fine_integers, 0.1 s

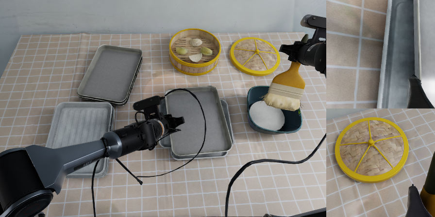R 465 -423 243, 69 -25 -68, -33 -94 0, 29. L 319 -21 77, 53 -29 -80, 8 -92 39, 24. Camera -3 -2 727, 50 -1 -86, -2 -100 0
46469,-42289,24250,27163,-4647,11951,2918,31907,-2112,7682,26693,2591,7385,2396

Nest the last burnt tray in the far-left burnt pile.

46468,-42291,24249,27161,-4646,11936,0,32807,-2611,6286,26720,2609,7363,2484
